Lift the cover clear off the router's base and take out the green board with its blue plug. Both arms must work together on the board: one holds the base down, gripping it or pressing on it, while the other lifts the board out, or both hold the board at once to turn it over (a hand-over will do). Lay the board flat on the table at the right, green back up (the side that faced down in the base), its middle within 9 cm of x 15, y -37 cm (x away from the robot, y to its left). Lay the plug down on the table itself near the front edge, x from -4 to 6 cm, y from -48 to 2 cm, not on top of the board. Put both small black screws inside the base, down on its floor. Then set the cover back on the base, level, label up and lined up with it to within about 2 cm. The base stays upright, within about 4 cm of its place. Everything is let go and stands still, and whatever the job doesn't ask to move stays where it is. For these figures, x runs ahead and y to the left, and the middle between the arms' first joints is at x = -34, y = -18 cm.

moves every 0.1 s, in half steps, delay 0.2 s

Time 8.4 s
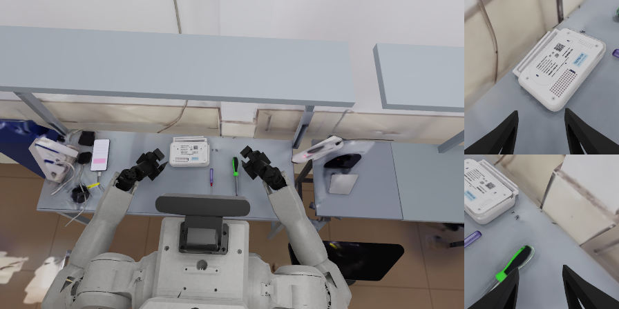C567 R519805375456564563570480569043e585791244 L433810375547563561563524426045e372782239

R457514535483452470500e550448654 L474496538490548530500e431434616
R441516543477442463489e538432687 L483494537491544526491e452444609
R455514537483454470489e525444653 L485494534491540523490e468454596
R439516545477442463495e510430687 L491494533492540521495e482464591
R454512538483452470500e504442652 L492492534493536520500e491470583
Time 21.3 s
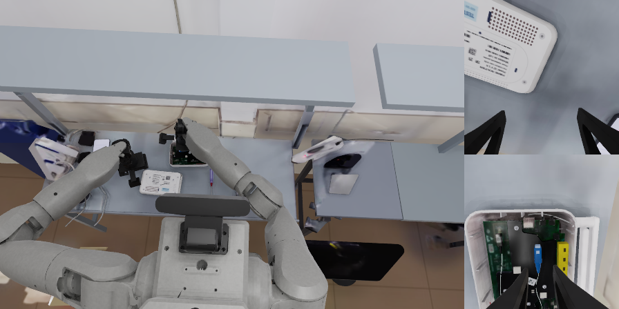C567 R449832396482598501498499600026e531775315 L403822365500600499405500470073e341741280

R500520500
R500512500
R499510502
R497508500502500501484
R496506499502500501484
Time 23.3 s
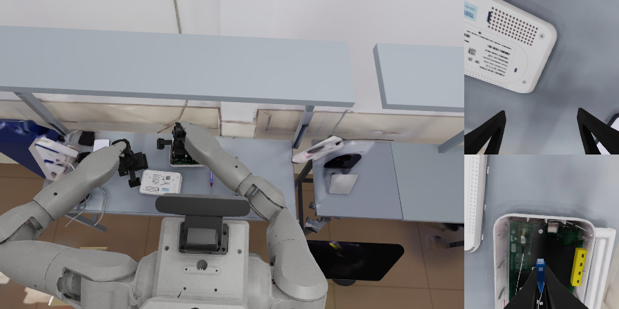C567 R448828388482598499484498599008e536776314 L403822365500600499405499470073e341741280

R584508410502442491493 L512500511
R578500411503442492493 L526500522501504498500
R567494420504446495493e601476498 L567498547502510497500
R560496430504454495493e591468505 L599498568502514497500
R547494460504468495493 L620496584501516496500
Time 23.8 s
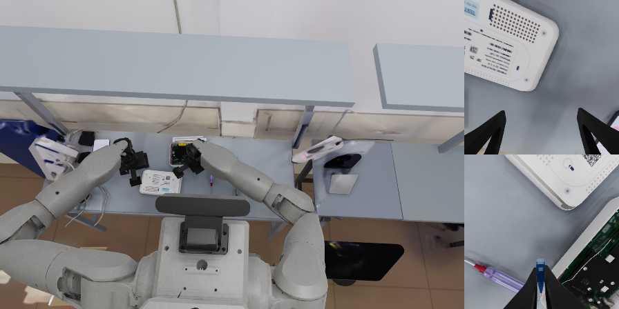C567 R466830366490599494436499577008e561778309 L404822367498600499404498472073e344743283

R533484489504482498493 L631494592502518494500e590552600
R514488498503492500493 L631492595502520497500e596540606
R503492500e513476522 L629490601502520497500e603530609
R498492499e511472528 L636486606502520497500e611522612
R501488508 L637486607502520497500e616510611
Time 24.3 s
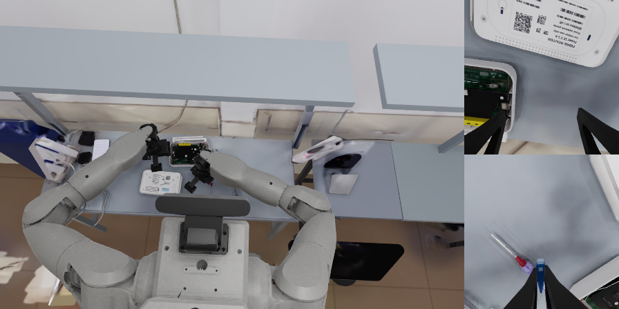C567 R475831356494600493422500562008e574774309 L427824384499600499401499484073e360755300

R504484515 L608504580502514497500e592504584
R504492508 L577518557502510497500e567502557
Re508478519 L538522526
Re508476523 L505526506
R501492506 L496524499
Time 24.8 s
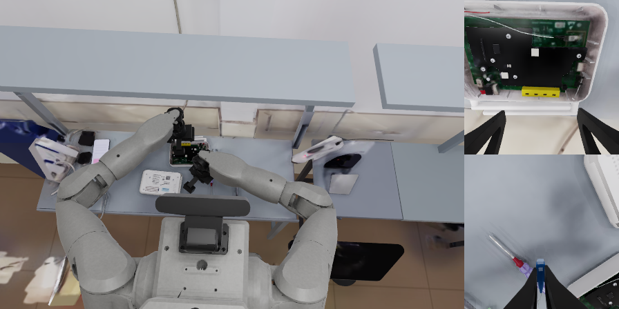C567 R474831356494600494421499562008e574771312 L450825401501600501400501496073e379757319

R500492507 L502520497e497486510
L505512496e494478515
R499504494 L502500504
R500504497e505482516 L498486516
Re504484515 L499488512
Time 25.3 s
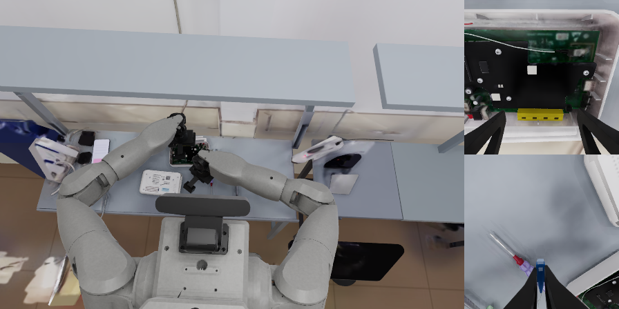C567 R474830357494600494421499562008e575769314 L450833399499600498400499497073e380757320

R502496507 L500496503
R501498506
R501502498
R501502496
hold
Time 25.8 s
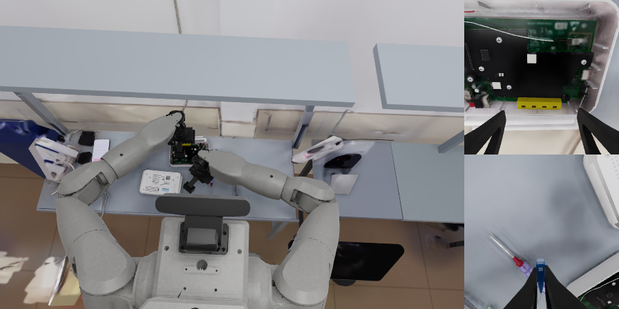C567 R474830357494600494421499562008e576767316 L450831401500600500400500496073e380756321

hold
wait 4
L504500498
L505500494
L503512492
L502526491e498492506
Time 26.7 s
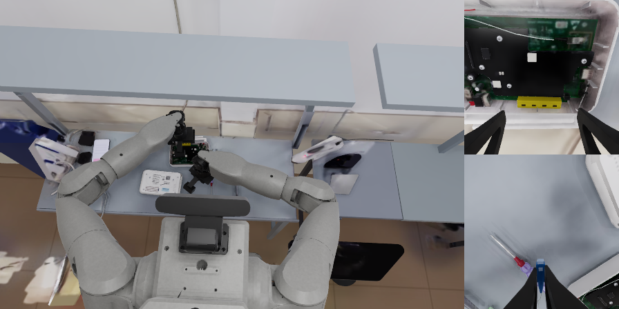C567 R474830357494600494421499562008e576767316 L450830401500600500400500496073e380756321

L502532491e500490510
L498524496
L496510515
L503510520
L505512514e511488518
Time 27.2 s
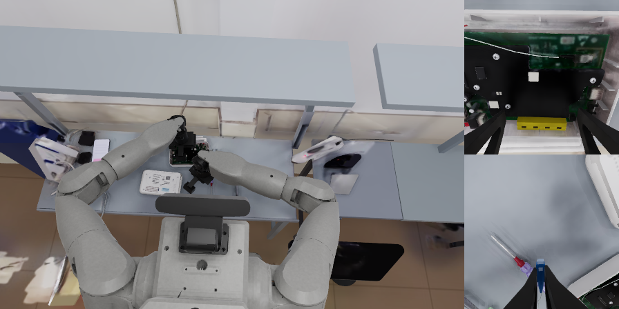C567 R474830357494600494421499562008e576767316 L450836399500600499400500496073e380755321

L512510507e508484519
L504502508500502503460
L505504504500502503460
L503504500500502500460
L503502500500500500460
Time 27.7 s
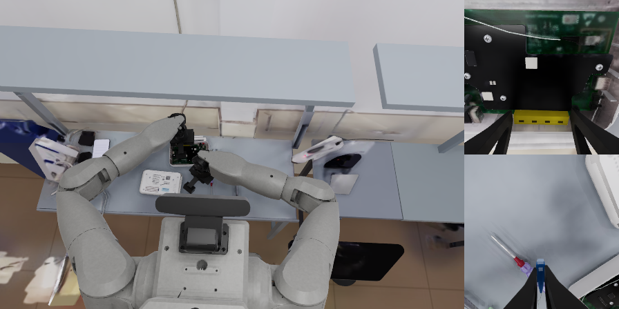C567 R474830357494600494421499562008e576767316 L450837402500600500400500496057e381753324

L501502498500500500460
L501504498499502502460
L502504497
hold
hold
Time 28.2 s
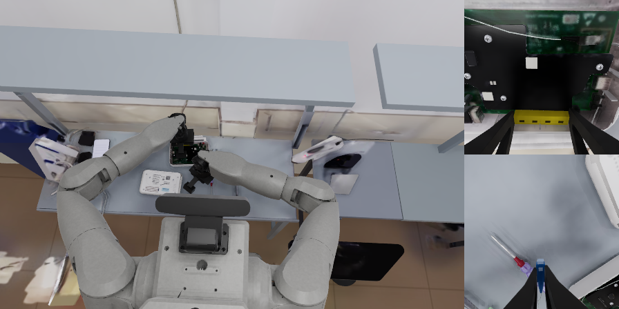C567 R474830357494600494421499562008e576767316 L450837403500600500400500496054e381753324

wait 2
L497500500
L492500501
L481498506
L468496509
L472496507e482474507
L479498504e483472510
L485498504
L493498502
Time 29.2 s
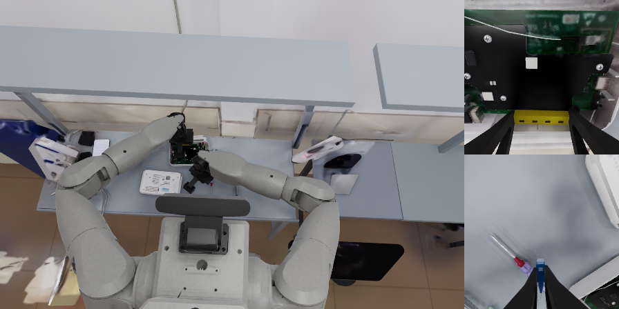C567 R474830357494600494421499562008e576767316 L449837403501600500400501498054e381751325

L496498502
L496498502
L494498501
L494498501
L496498502
L496498502
hold
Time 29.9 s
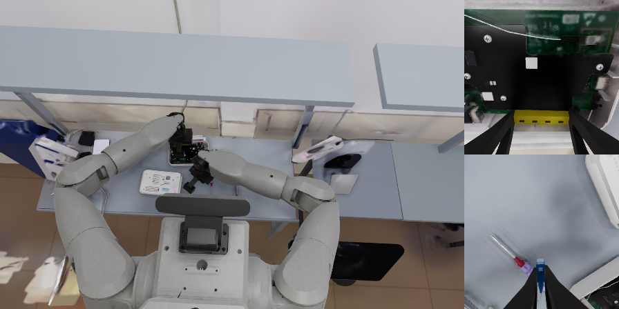C567 R474830357494600494421499562008e576767316 L448837403500600500400500497054e380749326

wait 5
L498492499
R502500501 L500484500
R499498502 L497466500
R500496500 L500448503
R518496493e522482507 L519442494502494497490e481466508
R535498483500498500493e540478500 L534446485502486497490e487472508
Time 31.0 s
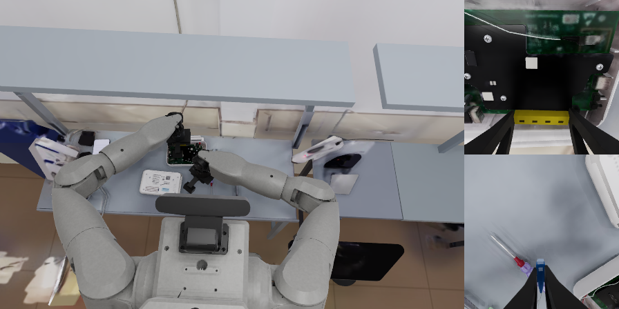C567 R474830357494600494421499562008e577766316 L446835402498600498400498497054e378748325

R572500474501496498493 L557462463502480497490
R592502466 L576482442501474498490
R604506458500496497493 L589494424500472497490
R605512453 L593496422498474496490
R599512451498496499493 L594494423499474494490
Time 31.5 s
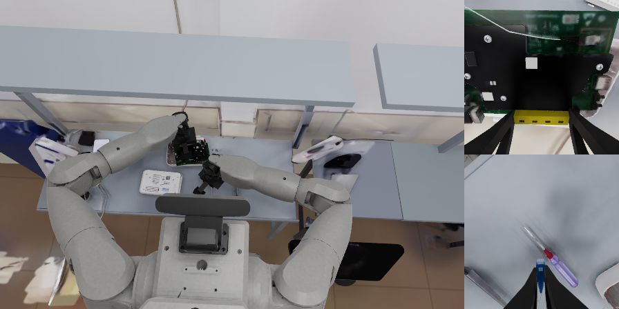C567 R486828351494600494420498560008e589762312 L455825395497600501403498477054e376745326

R597508453500496500493 L591488431501472496490
R599508454501496498493 L590486430501472496490
R600508452500494497493 L591486431501472496490
R595512453 L582490436500476497490
R587516460501496498493 L575492446500480497490
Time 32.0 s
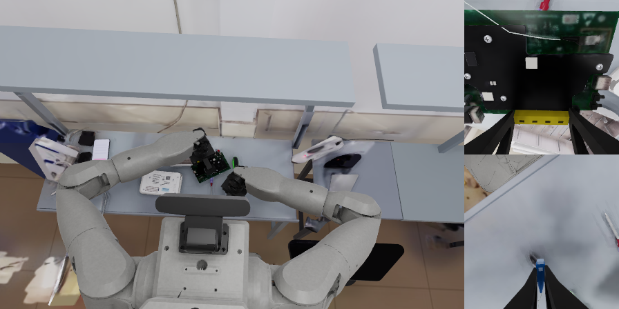C567 R510830339494600494417499556008e609756299 L474824376498600500413498451054e382752325

R556538475 L553494462500488497490
R525558486 L537492477501494496490
R501550496 L522494491
R492532497e486524492 L510494503e502486511
R497516500e493516492 L508496503e501482516
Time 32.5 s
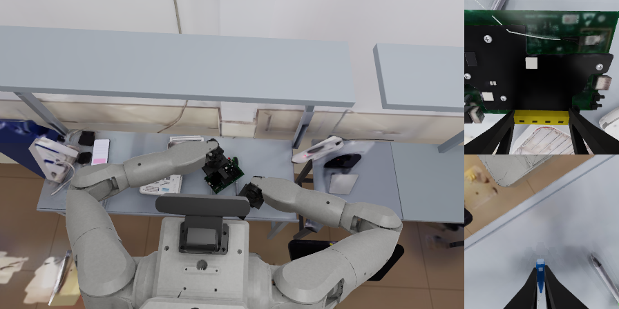C567 R525838332496600494416500555008e620751289 L486823365499600499420498440054e388757325

R497510498 L507490508
R497506498500500500520 L505494506
R499504502500500500520 L505496504
R500502503500500500516 L504498501
hold
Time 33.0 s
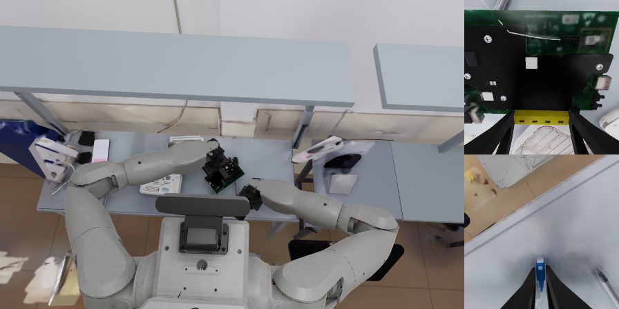C567 R524841332495600494416499554017e619754288 L487823366499600499420499440054e388755326

hold
hold
hold
R498488499
R498476499
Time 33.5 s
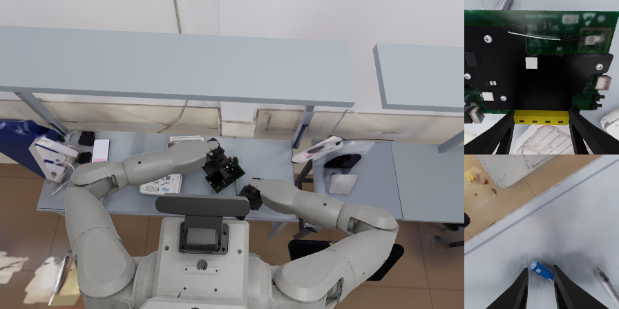C567 R524841332495600494416499555026e619754288 L487823366499600500420499440054e388755326

R503456502508498503500 L506500495499492494490
R502438504517496508500 L510498493497484490490e492500494
R514442508539492514505 L519496482496466479490e482516474
R521456508556490522505 L522498474493452472490
R530470497561488525507 L525504463491444466490
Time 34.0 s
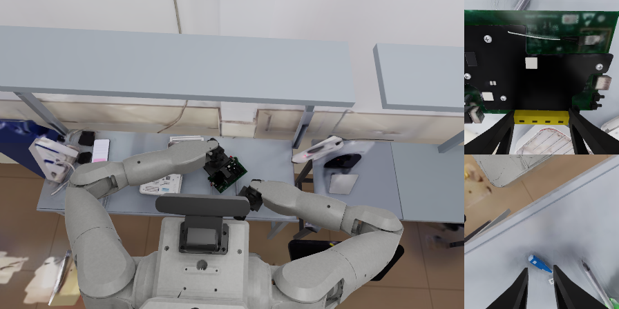C567 R522833332490599503414490551027e622751285 L490821366506600500426504433054e387756325

R532484481561486525505 L523514452486444465490
R530486483565484526506 L527520447487442463490
R531484488568486526500 L531520451488436459490e493594372
R531486488567486527506e524476418 L537528450488430456490e507610346
R532490491567486527505e512492434 L542534447485420449490e525626309
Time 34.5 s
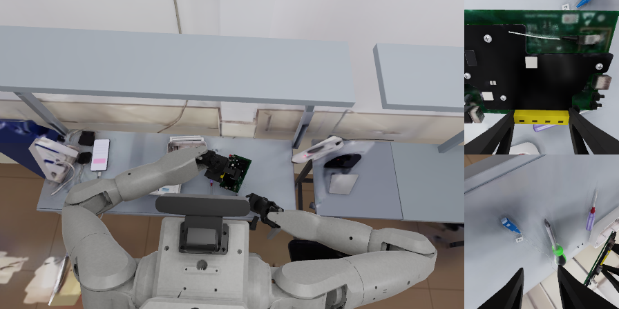C567 R524823335461574556419445517036e635740265 L497820360533594503464516408054e382767311

R523488492570484530506e501508451 L546546442483410442490e549640267
R524490488567484527500e496518465 L555554436481398436490e579650222
R522504487544490515500 L554562431480392433490e602648195
R515508494522498507500 L548568431479386432490e624642169
R493498510511498506500 L537566437478390436490e623624180
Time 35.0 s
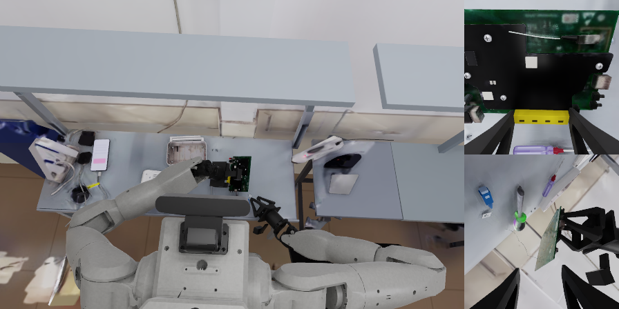C567 R530819333441526577434430473043e638738253 L504822356549586511492517402054e384780293

R481496518505498504500 L526566442479396442490e622606195
R473502533 L514562448479406452490e608586227
R471506543 L502558454480418460490e596570260
R470504547e479538512 L493554460481430468490e580552295
R472502541e480536507 L489546464483444475490e565538332
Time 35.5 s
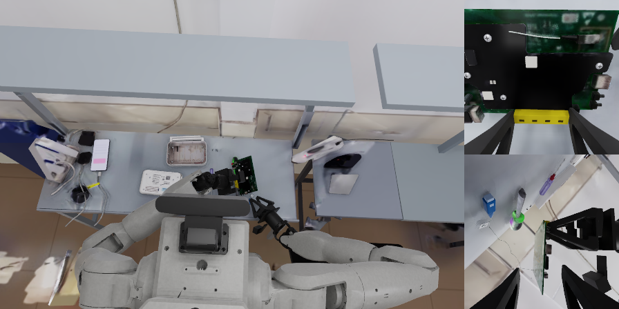C567 R527821336439519577436430467043e636743254 L511825352561576522520513403054e393791273

R483504520500502500460 L487540468486458482490e551526368
R487514498496500499460 L490530473488472489490e536516407
R494506498498500499472 L497518478492486494490e522508447
R494494501503498502492 L505508486
R499492504502500501494 L506498499
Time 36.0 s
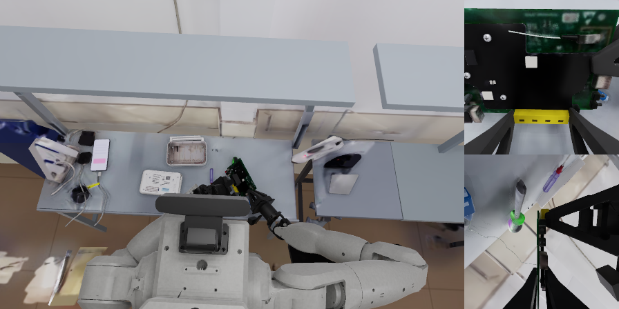C567 R523822344440519578435431468008e632749256 L510831347562571533546502411054e401797251

R499494504502500501494 L506498499
R498494503502500501494 L506498499
R499494502 L504498498
R499496502 L504498498
R499496502 L504498498
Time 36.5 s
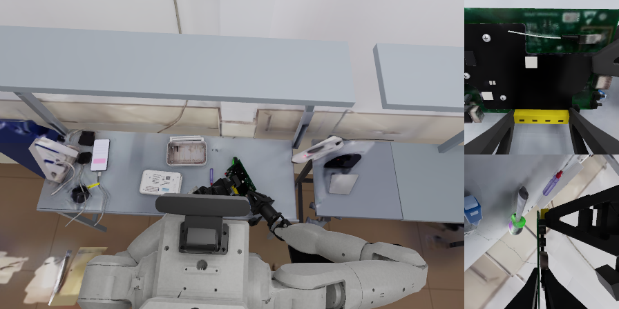C567 R523823343440519577436431467007e632749256 L510832347562571533546501411054e402797249

R499496502
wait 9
L500500500500500500518
L500500500500500500518
L500500500500500500516
L496504499
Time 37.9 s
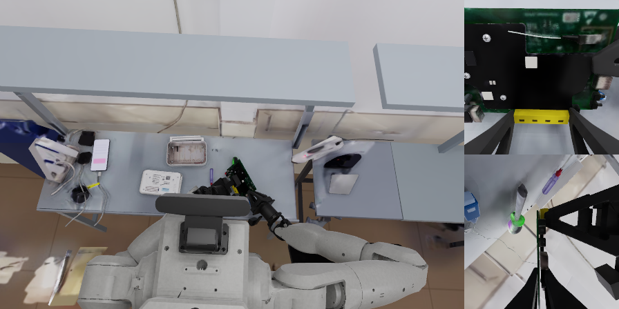C567 R523822343440519578436431467007e632749256 L510831347562571534547501412062e402797249

L494506501
L496506499
L497504500
L489490494
L480476490
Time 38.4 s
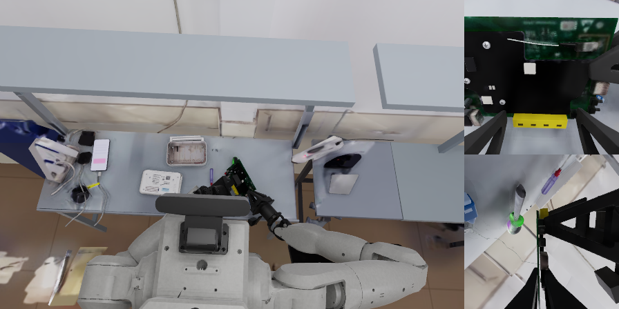C567 R523822343440519578436431467007e632749256 L511831347563570534547501412070e402797249

R504500501493502512494 L466454482
R508498503487502525494 L452440477
R515498506478504543494 L462446481
R515502504481502536494 L480476490
R520506503474504548494 L492480494
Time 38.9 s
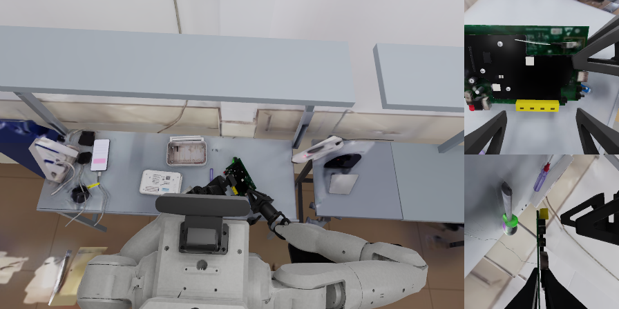C567 R523820344437514577448420472007e632749256 L505820344563570534546502411070e397795247

R522500504464504568494 L494490495
R518498506473504553494 L498496496
R518500503470502557494
R520490503462502579494e486524472 L495504506502506504500
R524486508459504589494e481532466 L492506514504514508500
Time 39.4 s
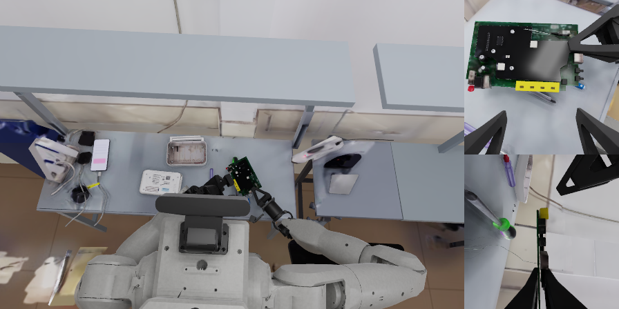C567 R528819346436502576491401495007e631751253 L503816343563570534546502411070e394794248

R524496501454506595494 L483506540510534517494
R522506494452506599494 L477506565515548524494
R517514498454506593494 L471506583520562530490e433438684
R516516502456506589494e468542459 L467506595524574535494e440422702
R518518506456508587494e469540457 L462510604526586542491e452410716
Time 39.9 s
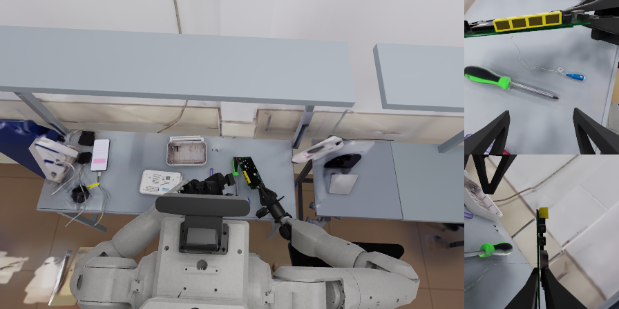C567 R534817348446483583565429528007e627757247 L503817346564573524529507404063e388791261

R521522506450510597494e473530465 L458510606525590543494e464406710
R510524493464506565494e483520475 L455510604523582542500e474410690
R506516492463508570494 L450510607527586545495e483406687
R505502496477508545494 L449508602523576542494e488414663
R508494503471510556494 L446508607525582543500e501412660
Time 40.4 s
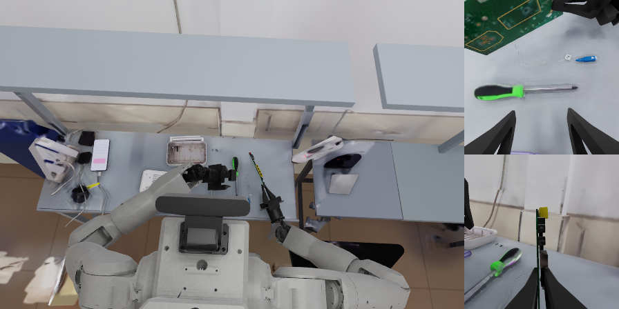C567 R539821349465485592593494535007e622763242 L503818354561579511495517402051e383783283

R502488507482504541494 L450504597521570538500e504424635
R508484509473512557494e500498483 L448504606523578542494e517422635
R514486505460518575494e502496467 L449504612527586545494e530422634
R514486501448526591494 L455504618528592546491e544422635
R509492492439530602494e497498448 L461502620528596546494e558424630
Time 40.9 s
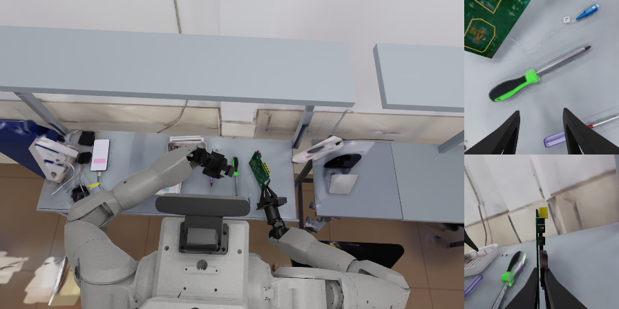C567 R541821351478495597589540522007e622763241 L497821365547588498454522414042e383773303

R512488497435540611494e486506432 L465500621528598546491e567426622
R514488498428548621494e474516421 L465498624528598546495e571428612
R507494490428550621494e463524415 L468496623528596546492e569432601
R495492486431550620494e450536410 L473496617526590542494e567438587
R490492483443542600494e444538414 L486508586520564530495e556460559
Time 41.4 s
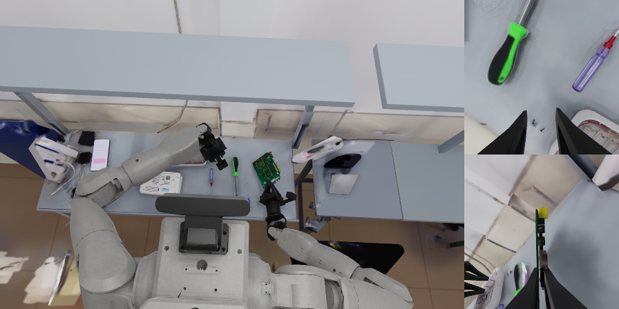C567 R546822353496523597557581484006e621764233 L490825382519598493411515458028e391763322

R490494483457532578494e441538421 L497520555512536517500e540482530
R488496483477518548494e448532436 L504528518504514505500
R486500485493506520494 L501536496
R490506487 L504526495
R497500498e467518471 L504518498
